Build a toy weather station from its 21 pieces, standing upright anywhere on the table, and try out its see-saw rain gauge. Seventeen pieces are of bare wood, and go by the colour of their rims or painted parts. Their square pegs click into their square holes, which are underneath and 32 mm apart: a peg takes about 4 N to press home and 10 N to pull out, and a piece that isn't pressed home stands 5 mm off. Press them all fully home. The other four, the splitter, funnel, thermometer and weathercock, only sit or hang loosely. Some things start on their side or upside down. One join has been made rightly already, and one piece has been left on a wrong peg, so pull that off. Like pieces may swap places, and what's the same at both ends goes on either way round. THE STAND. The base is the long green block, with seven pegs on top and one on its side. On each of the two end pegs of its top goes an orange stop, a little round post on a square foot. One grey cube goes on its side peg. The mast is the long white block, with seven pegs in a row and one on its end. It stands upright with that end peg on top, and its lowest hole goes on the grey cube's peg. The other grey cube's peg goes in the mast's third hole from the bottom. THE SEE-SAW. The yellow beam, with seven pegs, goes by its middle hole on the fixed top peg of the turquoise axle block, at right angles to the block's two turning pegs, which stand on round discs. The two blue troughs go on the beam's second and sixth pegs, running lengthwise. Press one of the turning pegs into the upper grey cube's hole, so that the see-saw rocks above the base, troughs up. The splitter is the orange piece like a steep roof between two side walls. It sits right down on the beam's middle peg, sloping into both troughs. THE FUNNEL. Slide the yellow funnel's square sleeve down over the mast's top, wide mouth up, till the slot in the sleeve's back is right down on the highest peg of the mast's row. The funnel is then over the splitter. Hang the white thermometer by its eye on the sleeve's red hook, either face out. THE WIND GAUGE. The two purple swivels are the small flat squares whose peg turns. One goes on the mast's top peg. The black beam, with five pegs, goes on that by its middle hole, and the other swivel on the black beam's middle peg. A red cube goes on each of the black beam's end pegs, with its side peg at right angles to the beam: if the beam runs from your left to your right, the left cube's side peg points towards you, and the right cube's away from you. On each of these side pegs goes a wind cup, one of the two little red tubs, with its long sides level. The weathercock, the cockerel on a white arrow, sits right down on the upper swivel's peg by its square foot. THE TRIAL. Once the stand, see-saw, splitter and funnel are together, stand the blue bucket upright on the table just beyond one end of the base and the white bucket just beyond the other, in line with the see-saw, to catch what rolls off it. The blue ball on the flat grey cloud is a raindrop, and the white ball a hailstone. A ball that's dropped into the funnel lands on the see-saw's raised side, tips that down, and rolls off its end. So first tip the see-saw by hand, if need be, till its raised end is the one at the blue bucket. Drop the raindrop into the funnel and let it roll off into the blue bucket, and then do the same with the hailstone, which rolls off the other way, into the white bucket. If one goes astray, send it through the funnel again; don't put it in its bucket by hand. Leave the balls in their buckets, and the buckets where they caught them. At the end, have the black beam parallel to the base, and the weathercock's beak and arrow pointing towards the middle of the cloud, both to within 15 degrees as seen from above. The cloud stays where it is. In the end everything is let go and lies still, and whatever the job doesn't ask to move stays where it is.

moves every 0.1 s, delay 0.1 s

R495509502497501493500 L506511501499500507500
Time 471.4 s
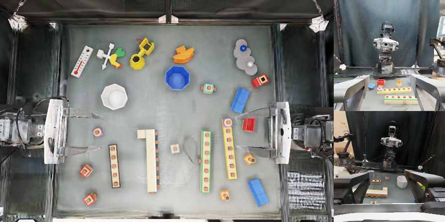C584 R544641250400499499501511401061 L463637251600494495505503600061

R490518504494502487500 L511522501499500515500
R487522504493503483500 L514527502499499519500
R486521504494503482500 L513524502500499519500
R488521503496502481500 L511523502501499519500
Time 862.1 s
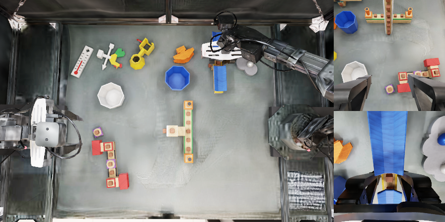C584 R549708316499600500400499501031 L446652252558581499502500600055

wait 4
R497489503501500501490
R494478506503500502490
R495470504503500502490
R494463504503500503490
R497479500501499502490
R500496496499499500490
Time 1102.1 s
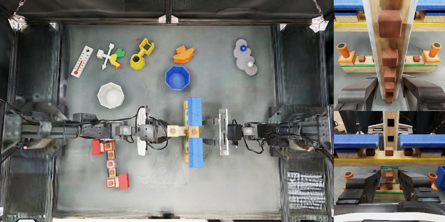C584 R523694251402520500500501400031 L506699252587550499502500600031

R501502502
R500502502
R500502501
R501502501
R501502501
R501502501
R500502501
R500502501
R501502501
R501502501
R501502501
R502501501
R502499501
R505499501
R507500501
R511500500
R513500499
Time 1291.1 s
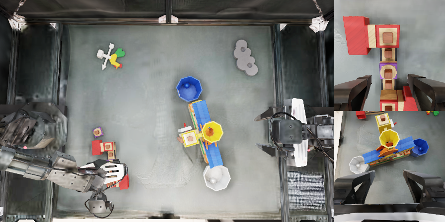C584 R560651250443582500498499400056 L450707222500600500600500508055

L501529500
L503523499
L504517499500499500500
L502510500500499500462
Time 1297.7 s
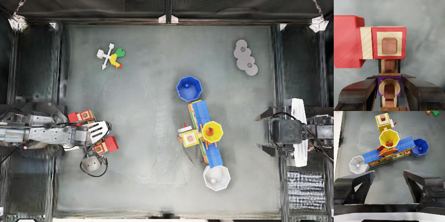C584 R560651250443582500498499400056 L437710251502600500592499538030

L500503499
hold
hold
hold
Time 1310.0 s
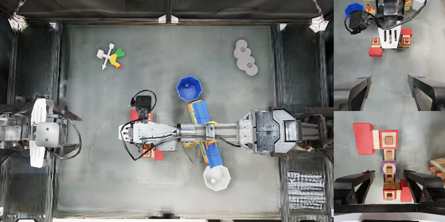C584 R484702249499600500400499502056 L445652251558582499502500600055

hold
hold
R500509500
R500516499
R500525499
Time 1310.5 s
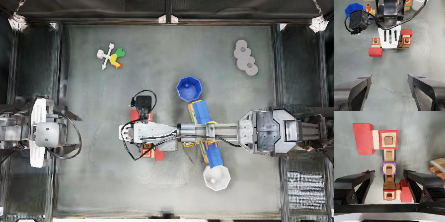C584 R484702249499600500400499502056 L445652251558582499502500600055

R500531499
R501530499
R502527499
R502518499500500497462
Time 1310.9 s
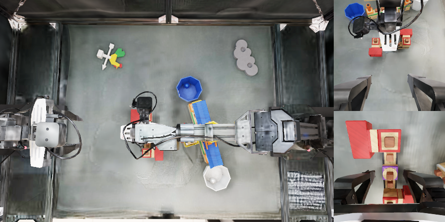C584 R483708249497600500400497502056 L445652251558582499502500600055

R502514499500500497462
R502511499500500498475
R500509499500499499487
R501509499500499499488
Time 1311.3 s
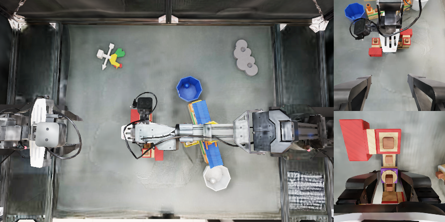C584 R484710249498600500400498502031 L445652251558582499502500600055

R501509499500499498488
R501509499
R501508499
R501508500
R501508500
R501508499
R501508499
R501508499
R501508500
R501508500
R501508500
R501508500
R501508499
R501508499
R501508500
R501508499
R501508500
R501508500
R501508499
R497495499500500501490
R494482500500500503490
R494471500500499503490
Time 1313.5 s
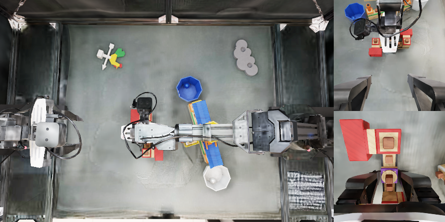C584 R484710249499600500400499502031 L445652251558582499502500600055

R494459500500499504490
R496448500500497505490
R496440500500496507490
R497426500501494510490
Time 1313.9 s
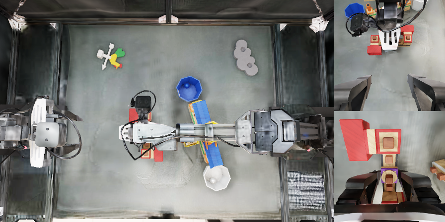C584 R484702249498600500400498501031 L445652251558582499502500600055

R497417500501493511490
R501410499501492512490
R507410499501492511490
R517413499501491509490
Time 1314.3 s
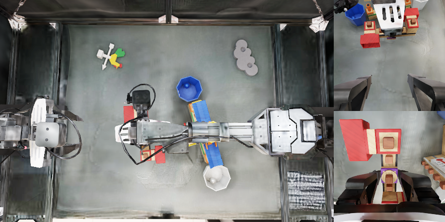C584 R484679250490599500401490493031 L446652251558582499502500600055

R526416499501490507490
R538426498501490503490
R547436498501490500490
R551452498500491496490
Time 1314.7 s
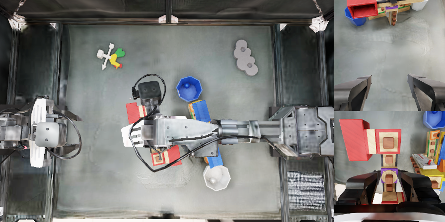C584 R494654250486599500403487482031 L446652251558582499502500600055

R553466497500492493490
R548481497500494492490
R544489497500494492490
R531501496500496495490
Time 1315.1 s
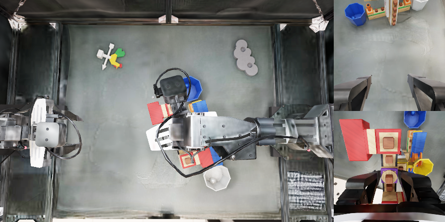C584 R510644250495600500403495474031 L446652251558582499502500600055

R522511495500497496490
R511514494
R505512494
R503506494
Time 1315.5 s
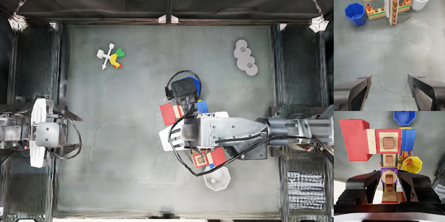C584 R517649250500600500404500473031 L446652251558582499502500600055

R502501495
R502497495
R502497496
R502497496
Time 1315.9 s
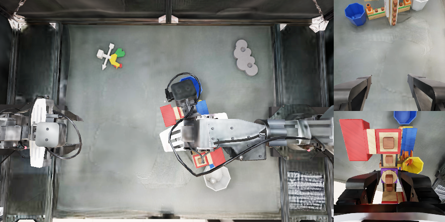C584 R517650249500600500404500472031 L446652251558582499502500600055

R501497497
R500499498
hold
hold
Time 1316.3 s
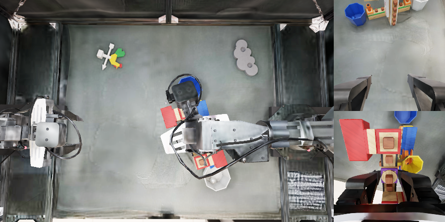C584 R518649248500600500404500472031 L446652251558582499502500600055

R500501498
R500502496500501501490
R500504496
R500504496500501501490
R501504498
R501503499
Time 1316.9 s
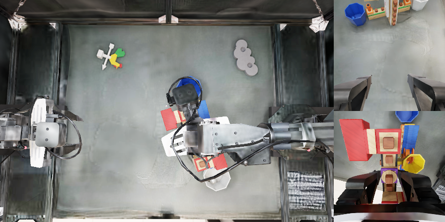C584 R518650247498600500404499471031 L446652251558582499502500600055

R500503500
hold
hold
hold
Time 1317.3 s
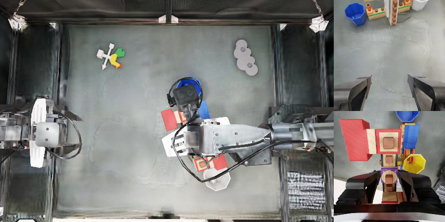C584 R518651247498600500404498471031 L446652251558582499502500600055

hold
hold
hold
R500503500
R500505500
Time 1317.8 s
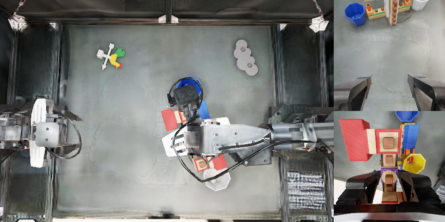C584 R518651247498600500404498472031 L446652251558582499502500600055

R500505500
R500505500
R501505500
R500504500
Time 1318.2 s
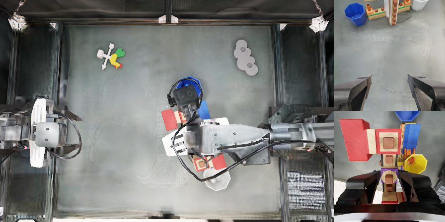C584 R518653247498600500404498472031 L446652251558582499502500600055

R500503500
R501502500
R501502500
hold
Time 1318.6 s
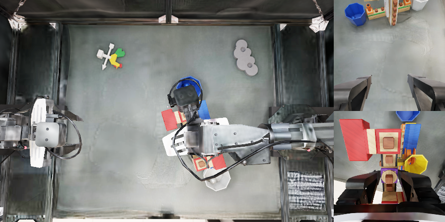C584 R518653247498600500404498472031 L446652251558582499502500600055

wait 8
R499509500500500498490
R499516501500500496490
R499515501500500496490
R500515501501500496490
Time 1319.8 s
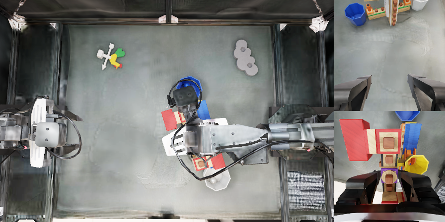C584 R518655247498600500404498472031 L446652251558582499502500600055

R501519502501500495490
R501518502501500495490
R501518502501500495490
R502518502501500495490
R502518502501500495490
R501508501500500498490
R500498500500500501490
hold
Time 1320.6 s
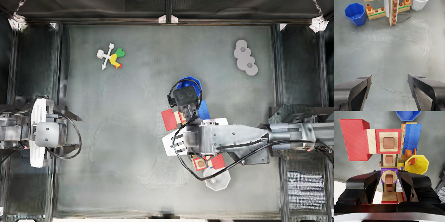C584 R518655247498600500404498472031 L446652251558582499502500600055

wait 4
R500500500500506500490
R500500500500511500490
R500501500500514499490
R500500500500514500490
R500501501500514500490
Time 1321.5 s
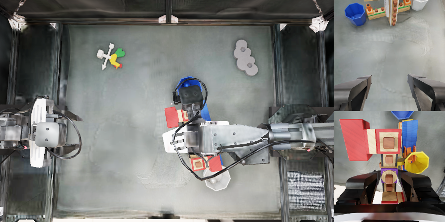C584 R518655247498600500401498486031 L446652251558582499502500600055

R500501501500514500490
R500501500500509500490
R500501500500504499490
hold
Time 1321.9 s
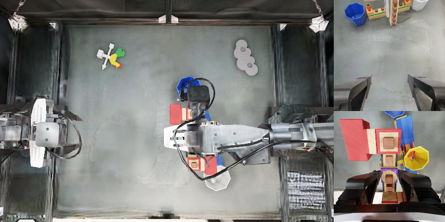C584 R518655247498600500400498500031 L446652251558582499502500600055

hold
hold
hold
R500501501500500500526 L501506505502500502496
R499501500500500500526 L501511511503500505500
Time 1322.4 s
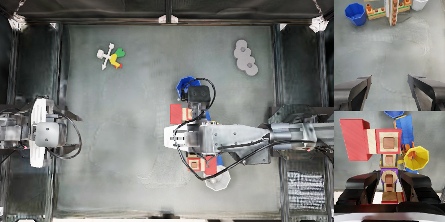C584 R518655247498600500400498501034 L446652252558582499502500600054

R497495500500500500518 L499518523506500508500
R495489500 L498523532508499509500
R496477500 L495529543509500512500
R498469500500499502500 L494533550510501514500
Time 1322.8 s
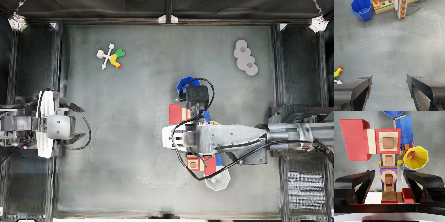C584 R518654247500600500400500501055 L446656260551586505504491600051

R505469500500494504500 L493540558509500518500
R511473501500490505500 L493543561507501520500
R516477501501484508500 L492545563504502521500
R519480502501481510500 L492545564503503521500
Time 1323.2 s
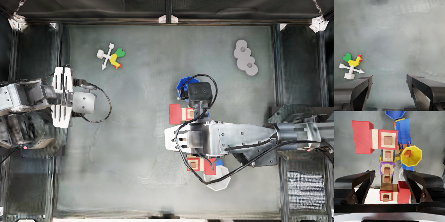C584 R520646247497600500400497493055 L445670280532594514511482598051

R523486503502477511500 L493542565500504519500
R526487503503474512500 L494540564498505518500
R529491504504472512500 L494537562496504517500
R530493504505472513500 L495535560495504516500
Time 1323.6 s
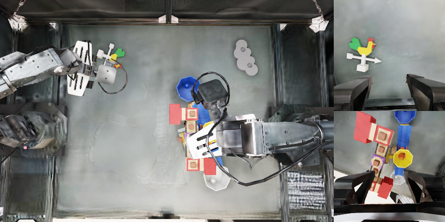C584 R527642247487599500406488468055 L443684300511599513521485597051

R530497504506472513500 L495530552494504513500
R530500504507472513500 L495526546493504511500
R529503504508472512500 L495520537494503508500
R529506504509473512500 L495516531494502506500
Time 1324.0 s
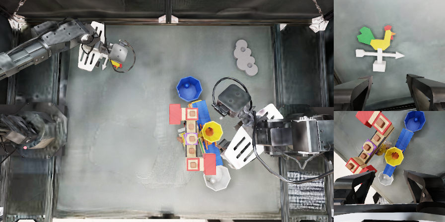C584 R539640248471596499431478431055 L442698321493600504529498596051

R527510505510473512500 L496513519497501503500
R527512505511474512500 L496511510
R524514505512476512500 L498505503
R522516504512478511500 L498499501
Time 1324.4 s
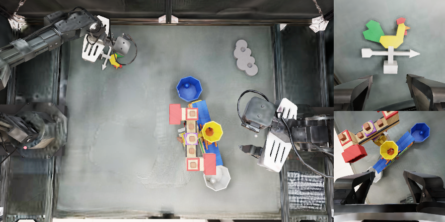C584 R550643249457590499462481409055 L441704327488599500531504595051

R518515504511481509500 L498496500
R515515503510483508500 L497496500
R510514503509487506500 L497495500
R508513503508489505500 L497495500
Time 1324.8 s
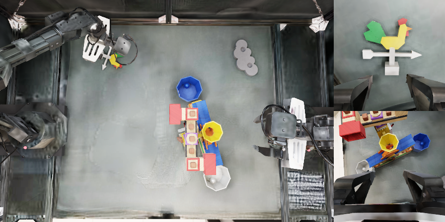C584 R557648249447585499487491401055 L441705327488599500531503595051

R505510502506491504500 L498495499
R503508502505493503500 L498496499
R500505502503497502500 L499496499
R498503501 L499498499
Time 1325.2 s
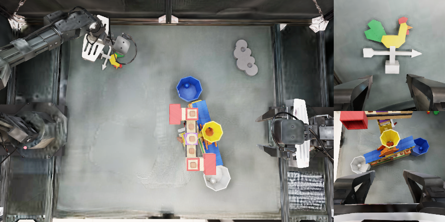C584 R560650250443582500498498400055 L441704328488599501531503595051

R497502500
R497503500
R497503500
R497502500
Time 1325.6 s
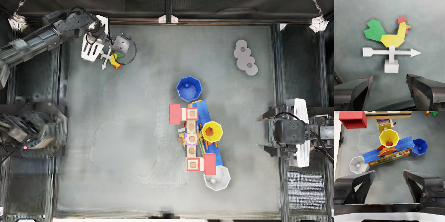C584 R560651250442581500498499400055 L440704327489599501531503595051

R498502500
R499502500
R499502500
hold
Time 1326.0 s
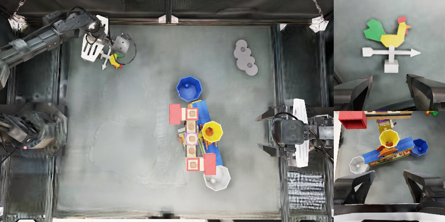C584 R560651250442582500498499400055 L440704327489599500531503595051

hold
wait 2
L497510497499500501500
L494520495498500501500
L495527497
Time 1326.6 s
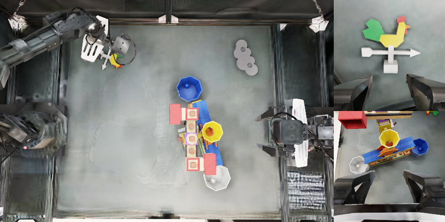C584 R560651250442582500498499400055 L440704327489599500531503595051

L496531501499500501500
L498525502
L499519503500500500500
L499513502500500500461
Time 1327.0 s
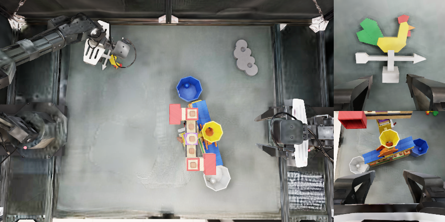C584 R560651250442582500498499400055 L439712327489599500531503595051

L498508501500500501461
L498506499499500501475
L498506499499500501489
L497506499499500501489
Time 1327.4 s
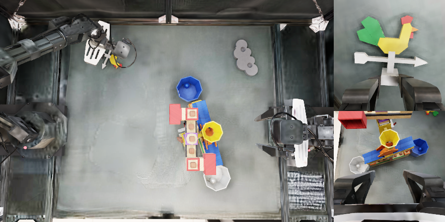C584 R560651250442582500498499400055 L440713328490599501531502595025

L497506499499500501489
L498505499
L498505499
L498505500
L498505499
L498505499
L498505499
L498505499
L498505499
L498505500
L498505499
L499505499
L498505499
L498505499
R496498503498501499481 L501494503500500500490
R491495505496502499481 L504484506502500499490
R484493513492506500489 L506476502502498497490
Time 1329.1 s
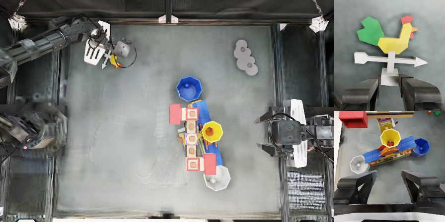C584 R559652250443582499499498400043 L439713328489599501531503595025

R480492517489508500500 L510468501503496495490
R475494524484512501500 L517471490501490492490
R472495528481514501500 L523476481500485490490
R467494533478518502500 L532476475500481486490
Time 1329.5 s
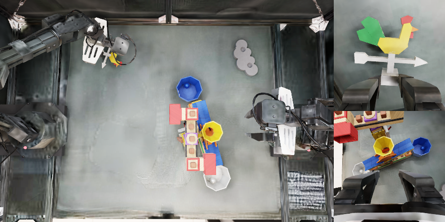C584 R552651256445583492489484402037 L441706326494600500523501597025

R463495534476519502500 L538474470499479484490
R461496535475520503500 L542470469498477482490
R461496536476521504500 L544469468497476481490
R461496536477523504500 L544467468495476481490
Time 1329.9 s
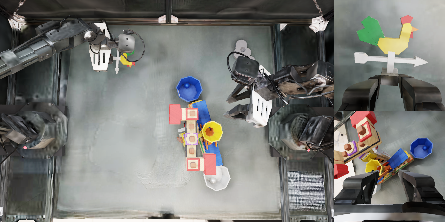C584 R539653268442580481467457416037 L453698316512599500494501600025

R461496535477523505500 L544467468493477480490
R462497535478523506500 L543467468491477481490
R463498536479524506500 L542467469490477481490
R464499536480525506500 L540469470489480483490
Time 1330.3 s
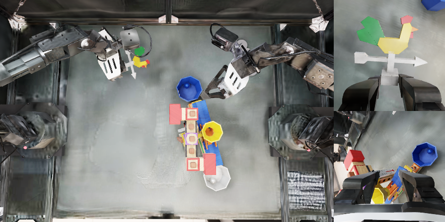C584 R526656280435572476449435444037 L467688306533594498465514593025

R464499535481525506500 L537472472489482484490
R467499533482524507500 L532475476489485486490
R470499531484523507500 L529477479490487488490
R474498528486520506500 L524480483491490490490
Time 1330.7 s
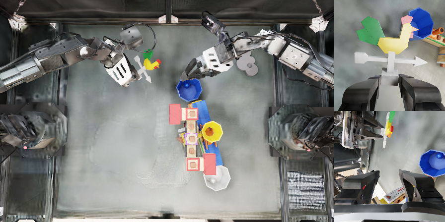C584 R514660291426564480439423479037 L479680297549587495448533579025

R476497525488518506500 L521481484493492491490
R480496522491515506500 L517484489495494493490
R483494519493513505500 L514486491497495494490
R485493512497508504500 L510489495499498496490
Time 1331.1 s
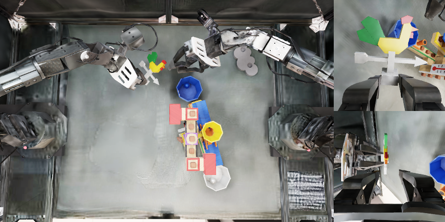C584 R506665299421559487440420504037 L484676292556583493443544569025

R486493506499504504500 L507491497500500497490
R491490501501502504500 L505492498
R494487499502500503500 L505493498
R498485499502500503500 L505493499
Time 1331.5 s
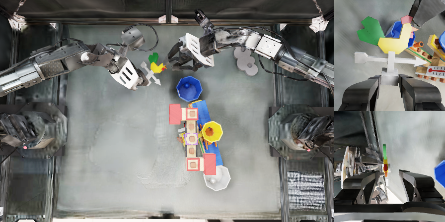C584 R502667301419558490441420511037 L485676292557582493443546568025

R498485499502499503500 L504494499
R499485499502499503500 L504493499
R499485499502499503500 L504494499
R499486499502500503500 L503496500
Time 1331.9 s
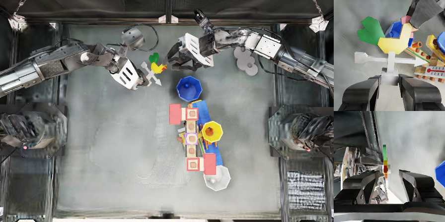C584 R502667301419558490441420510037 L486675291558581493443546568025

R499488499 L501498500
R499492499
R500496500
hold
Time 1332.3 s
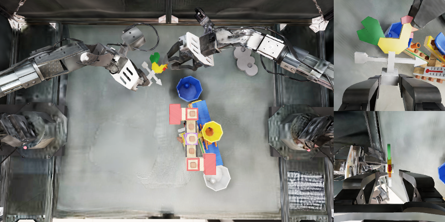C584 R502664301418556490443418509037 L486674291558581493444546569025

hold
hold
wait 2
R494506500501501500500
R487510499502502499500
